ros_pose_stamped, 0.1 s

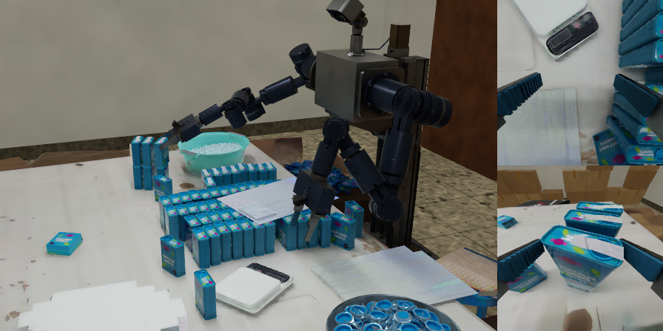R 637 -364 190, 87 -14 -47, -15 -99 1, 92. L 397 420 134, 30 0 -95, -2 -100 0, 91. Camera 1040 1739 864, -32 -88 -34, -94 34 0
right_pose: {position: {x: 0.6374, y: -0.3644, z: 0.1897}, orientation: {x: 0.854, y: -0.063, z: 0.514, w: 0.042}}
right_gripper: {position: 0.0920}
left_pose: {position: {x: 0.3968, y: 0.4198, z: 0.1336}, orientation: {x: 0.988, y: -0.010, z: 0.151, w: 0.001}}
left_gripper: {position: 0.0915}

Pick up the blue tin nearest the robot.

right_pose: {position: {x: 0.6375, y: -0.3643, z: 0.1897}, orientation: {x: 0.854, y: -0.062, z: 0.514, w: 0.042}}
left_pose: {position: {x: 0.3968, y: 0.4197, z: 0.1336}, orientation: {x: 0.988, y: -0.011, z: 0.152, w: 0.001}}
left_gripper: {position: 0.0914}
